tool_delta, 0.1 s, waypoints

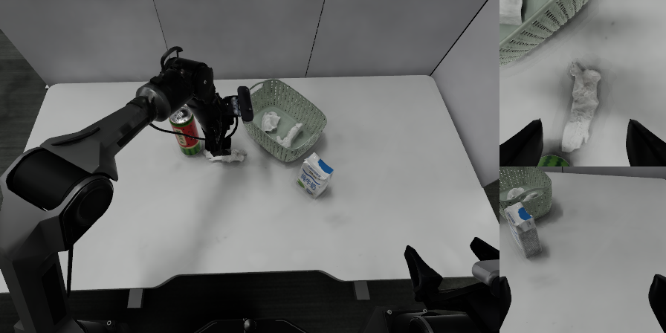R 298 455 98, -8 48 88, 99 -2 10, 99. L -56 570 378, 20 98 9, 7 8 -99, 58. Camera 678, 0 88 47, 100 0 0

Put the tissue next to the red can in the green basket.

R500500500500501500501 L489502506500497503502
